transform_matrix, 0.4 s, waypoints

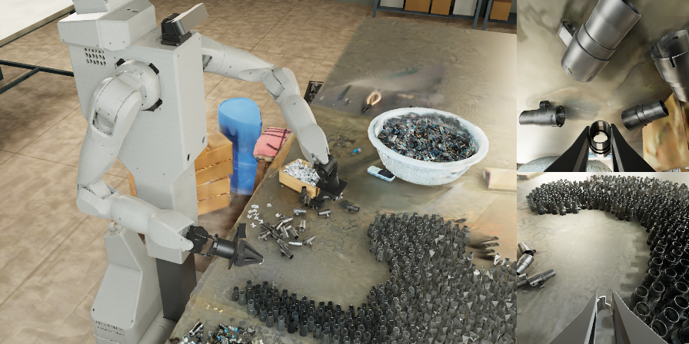R 457 -241 100, 89 31 -34, 33 -94 1, 15. L 592 234 44, 14 40 -90, -94 34 0, 20. Camera 899 -1446 1310, -29 77 -56, 94 35 0
right matrix: 0.323 0.328 0.888 0.457 0.121 -0.945 0.305 -0.241 0.939 0.009 -0.344 0.100; gripper: 0.015
left matrix: -0.312 -0.939 0.145 0.592 -0.849 0.344 0.400 0.234 -0.426 0.002 -0.905 0.044; gripper: 0.020

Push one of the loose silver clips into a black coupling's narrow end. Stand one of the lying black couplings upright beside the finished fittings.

right matrix: 0.327 0.325 0.887 0.459 0.124 -0.946 0.301 -0.246 0.937 0.011 -0.349 0.102; gripper: 0.011
left matrix: -0.321 -0.936 0.147 0.594 -0.848 0.353 0.397 0.235 -0.423 0.003 -0.906 0.046; gripper: 0.016
